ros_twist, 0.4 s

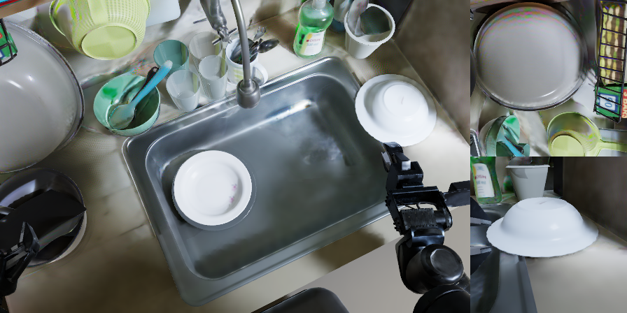R 341 -456 48, 83 -32 -47, -44 15 -88, 23. L 462 329 257, 93 -27 -27, -27 -96 2, 107. Camera 154 22 987, 32 -15 -94, -41 -91 0

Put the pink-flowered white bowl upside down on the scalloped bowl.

right_twist: {linear: {x: 0.194, y: 0.393, z: -0.058}, angular: {x: 0.17, y: 0.01, z: 1.18}}
right_gripper: {position: 0.023}
left_twist: {linear: {x: 0.000, y: 0.000, z: 0.000}, angular: {x: 0.00, y: 0.00, z: 0.00}}
left_gripper: {position: 0.107}
